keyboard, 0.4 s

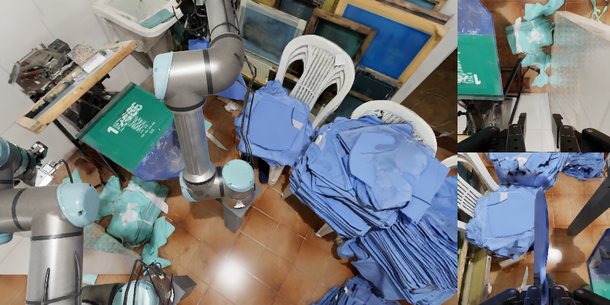R -114 778 901, 29 94 -18, -54 0 -84, 9. L -535 653 257, -40 88 25, -53 0 -85, 34. Camera 1081, 0 91 42, 100 0 0

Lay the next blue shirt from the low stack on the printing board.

R> a72 r4 s32 i2 q1 j4 x9
